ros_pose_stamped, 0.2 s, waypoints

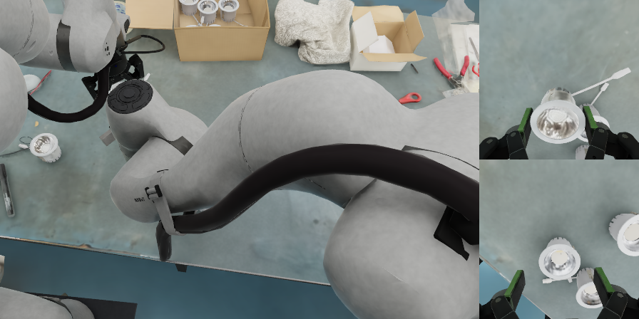R 324 151 88, 0 -1 -100, 80 -59 0, 85. L 553 290 99, 0 0 -100, 65 -76 0, 64. Camera 4 -1 888, 46 -3 -89, 9 -99 7
right_pose: {position: {x: 0.3241, y: 0.1515, z: 0.0877}, orientation: {x: 0.893, y: 0.451, z: -0.004, w: 0.004}}
right_gripper: {position: 0.0853}
left_pose: {position: {x: 0.5525, y: 0.2895, z: 0.0987}, orientation: {x: 0.938, y: 0.345, z: -0.001, w: 0.001}}
left_gripper: {position: 0.0637}

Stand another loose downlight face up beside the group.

right_pose: {position: {x: 0.3212, y: 0.1470, z: 0.0924}, orientation: {x: 0.887, y: 0.461, z: 0.001, w: 0.001}}
right_gripper: {position: 0.0856}
left_pose: {position: {x: 0.5420, y: 0.2910, z: 0.0562}, orientation: {x: 0.928, y: 0.372, z: 0.001, w: -0.002}}
left_gripper: {position: 0.0231}
